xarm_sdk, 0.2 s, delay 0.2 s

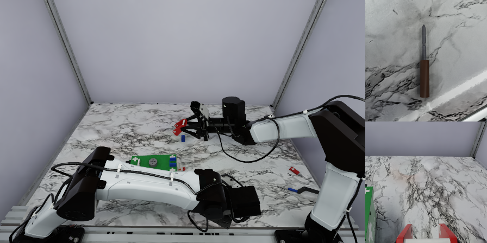R 332 -12 196, 19 96 -19, 98 -18 10, 37. L 80 -115 63, 37 -21 -91, -48 -87 0, 32. Camera -175 -1 643, 76 0 -65, 1 -100 1
right.set_servo_cartesian([331.6, -11.8, 195.5, 151.8, -77.2, 107.4])
right.set_gripper_position(329)
left.set_servo_cartesian([79.7, -114.5, 63.4, 180.0, -25.2, -29.0])
left.set_gripper_position(283)

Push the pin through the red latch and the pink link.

right.set_servo_cartesian([331.6, -11.8, 195.5, 151.4, -77.2, 107.8])
right.set_gripper_position(0)
left.set_servo_cartesian([85.4, -119.9, 48.9, 179.4, -25.6, -28.6])
left.set_gripper_position(277)
